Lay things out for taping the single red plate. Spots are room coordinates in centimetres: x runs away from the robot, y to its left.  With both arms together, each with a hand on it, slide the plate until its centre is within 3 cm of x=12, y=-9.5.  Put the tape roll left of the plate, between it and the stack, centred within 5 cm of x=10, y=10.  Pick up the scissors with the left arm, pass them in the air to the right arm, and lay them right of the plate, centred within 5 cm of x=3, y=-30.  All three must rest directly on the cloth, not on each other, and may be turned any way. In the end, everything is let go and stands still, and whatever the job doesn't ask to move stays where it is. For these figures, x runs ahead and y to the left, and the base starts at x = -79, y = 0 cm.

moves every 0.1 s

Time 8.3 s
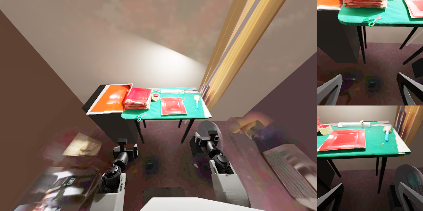C546 R576652325504534594600501496089e566645166 L449652304498559581600500503089e456637153 E500547

B505499501 E499501
R503499501 B510499501
R503499501 B515499501
R502499500 B518499500
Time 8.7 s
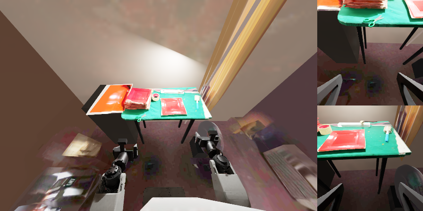C546 R579652327503534594600501496089e570645168 L452652305497559581600500504089e460637153 E500547

B520498501
B520498501
B520498501
B520498501
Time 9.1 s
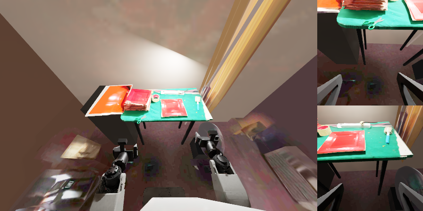C546 R577652324503534594600501496089e567645165 L449652302497559581600500503089e457637151 E500547

B520498501
B520497501
B520497501
B520497501
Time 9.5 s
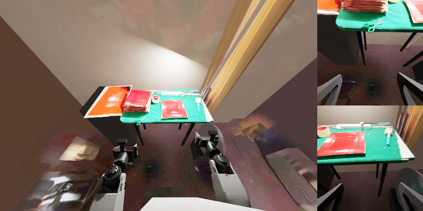C546 R578651326503534594600501496089e568644167 L450652304497559581600500503089e458637153 E500547

B520498501
B520498500
B521498500
B521498501
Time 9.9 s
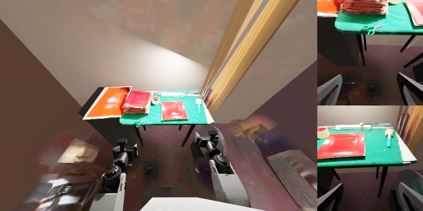C547 R581651328504534594600501496089e571644169 L453651306498559581600500503089e461637155 E500547

B521498501
B520498501
B520497501
B520497501
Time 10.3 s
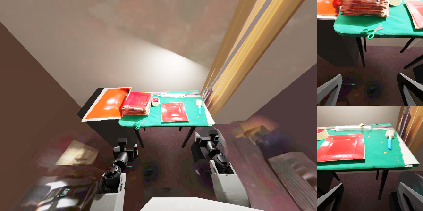C546 R583650327503534594600501496089e573643168 L455650305498559581600500503089e463636154 E500547

B520497501
B520498501
B520498501
B520498501
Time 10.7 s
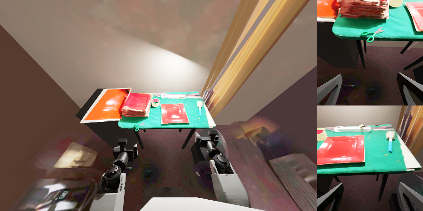C546 R580651327503534594600501497089e571645168 L452652304497559581600500504089e461637153 E500547

B520498500
B520498501
B521498501
B521497501
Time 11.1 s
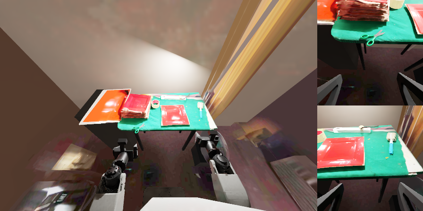C547 R581652329503534594600501497089e572646171 L453653307497559581600500504089e462638156 E500547

B521497501
B520497501
B520498501
B520498501
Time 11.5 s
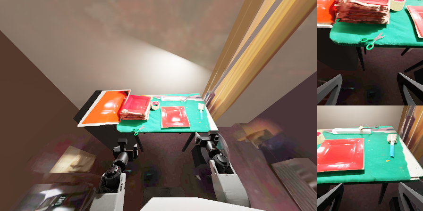C547 R578654326504534594600501496089e568647167 L451655304498559581600500503089e458640153 E500547

B520498501
B520498501
B520498501
B520498500
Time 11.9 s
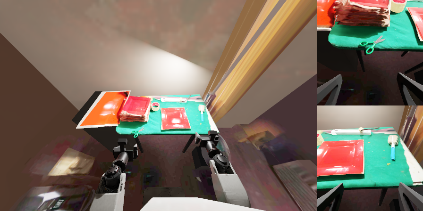C546 R577652327505534594600501495089e565645168 L450652307499559581600500502089e455637156 E500547

B520497500
B520497501
B521497501
B521498501
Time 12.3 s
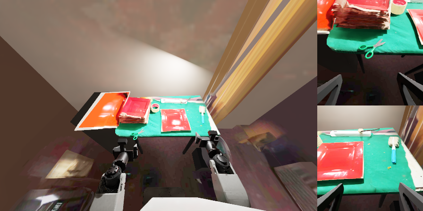C546 R582653325502534594600501497089e573646166 L454653302497559581600500504089e464638151 E500547

B521498501
B520498501
B520498501
B520498501
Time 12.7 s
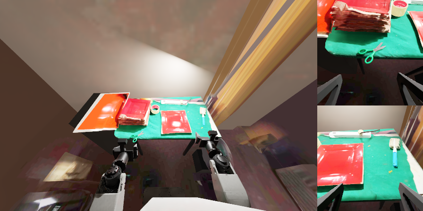C546 R577650328502534594600501497089e569643169 L450650305496559581600500504089e460635154 E500547

B520498501
B520497500
B520497501
B520497501
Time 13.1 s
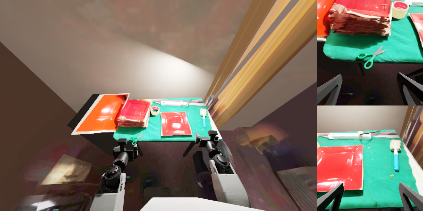C546 R579650325503534594600501497089e570643166 L452650302497559581600500504089e460635151 E500547

B520498501
B520498501
B520498501
B520498501
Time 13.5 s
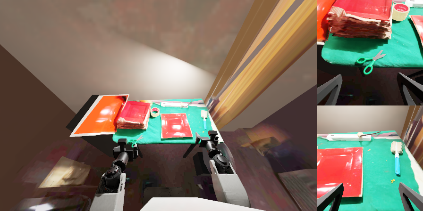C546 R573652327504534594600501496089e563645169 L446653306498559581600500503089e453638155 E500547

B521498501
B521498501
B521497500
B520497500
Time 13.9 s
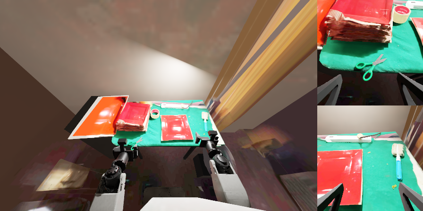C546 R578649330502534594600501498089e571642171 L451650306496559581600500505089e462635155 E500547

B520497501
B520498501
B520498501
B520498501
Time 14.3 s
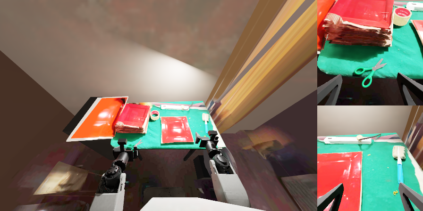C547 R578650328504534594600501496089e568644169 L451651307498559581600500503089e458636156 E500547

B520498501
B520498501
B520497501
B520497501
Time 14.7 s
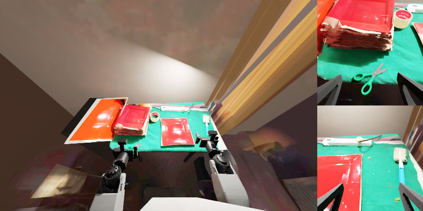C547 R576655324503534594600501497089e567648165 L448655302497559581600500504089e457641151 E500547

B520497501
B520498501
B521498501
B516498500
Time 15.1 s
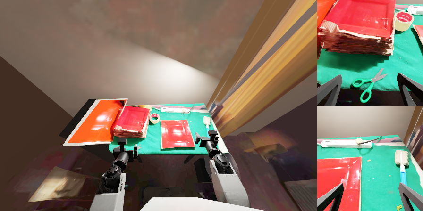C546 R579652327503534594600501496089e570645168 L452652305497559581600500504089e460637154 E500547

B511498500
B506499500
hold
hold
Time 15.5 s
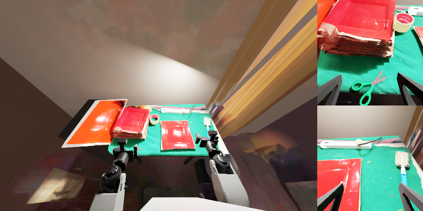C546 R577652325504534594600501496089e568645166 L450653303498559581600500503089e456638152 E500547

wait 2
R497503498498495499500 L508503500499505501495
R493506495497491497500 L516506500498509502495
R491509492495487495487 L524509499497514503490
R490512489493484494487 L526512499496516503492
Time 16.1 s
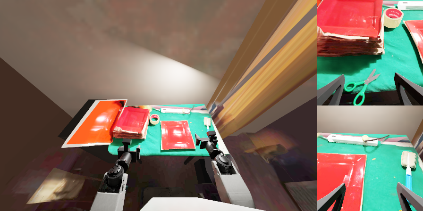C546 R574654323493538592600498509079e576644165 L457655303508561579599501489078e449638153 E500547

R491512488493483494486 L528512499496518503488
R491511489494483494493 L526510501497517504493
R490511489494483494489 L525510500497517505489
R490512490493483494493 L526510500497517504493e453499522
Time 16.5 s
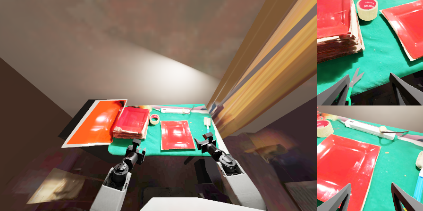C546 R570658318474547584594492533062e594641165 L469659302523565572594504466062e433638158 E500547

R492512490493483494489 L525510501497517504489e453499526
R492512490493483494492 L524510501497518504493
R493512490493483493488 L524509502497518504488
R492511492494483493493 L523509502497517504493
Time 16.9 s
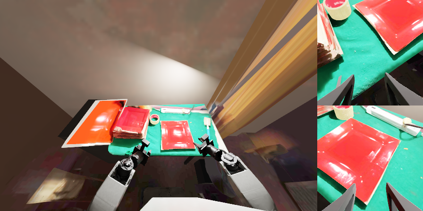C546 R565663313459557571582490556047e611637169 L481664301538570560582505443047e417637169 E500547

R493511492494483494489 L523509503498517504489
R494512492494484494493 L523509503498517504493
R495511492494484493489 L522509503497517504489
R494511492494483493493 L521508504497517504493
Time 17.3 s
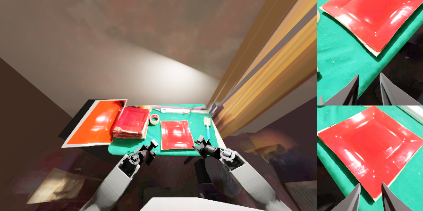C546 R560667309448566554566491575032e625632178 L492668300549574546565503424032e407637184 E500547

R494510493494483494488 L521508505498516504489
R496510494494484494492 L522508505499516505492
R495510494494484493488 L523508505498516504488
R495509495495484493493 L523507506498516504493
